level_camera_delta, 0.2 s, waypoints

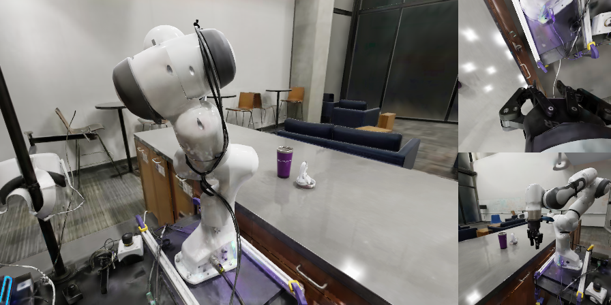R -142 366 892, 0 100 0, -97 0 -23, 57. Camera 618, -1 34 94, 100 2 0

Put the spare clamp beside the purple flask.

R453503478500494501501
